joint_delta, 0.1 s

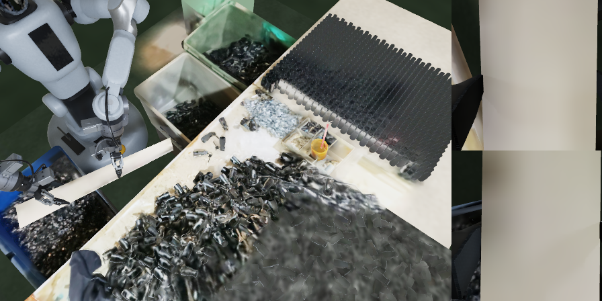R joints -114 -9 79 104 37 -26 -53, 478 -322 46, 34 36 -87, 92 -33 22, 78. L joints 129 83 -91 -76 -58 22 44, 543 -135 54, 13 -38 -92, -91 32 -26, 78. Camera 1152 -195 1095, -30 34 -89, 75 66 0

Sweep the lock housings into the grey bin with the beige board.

R514506515562525420552459 L484486513505527457532458
